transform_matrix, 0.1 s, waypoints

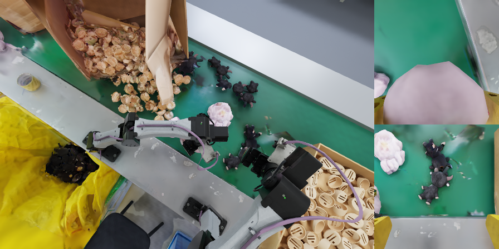R 270 -341 302, 44 2 -90, 2 -100 -1, 94. L 249 -113 96, -2 -4 -100, -92 39 0, 77. Camera 85 -150 910, 26 15 -95, 53 -85 0
right matrix: 0.896 0.015 0.444 0.270 0.008 -1.000 0.017 -0.341 0.444 -0.012 -0.896 0.302; gripper: 0.094
left matrix: -0.391 -0.920 -0.020 0.249 -0.919 0.392 -0.043 -0.113 0.047 0.002 -0.999 0.096; gripper: 0.077

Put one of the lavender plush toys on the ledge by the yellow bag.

left matrix: -0.394 -0.919 -0.025 0.249 -0.918 0.395 -0.037 -0.110 0.044 0.008 -0.999 0.096; gripper: 0.037
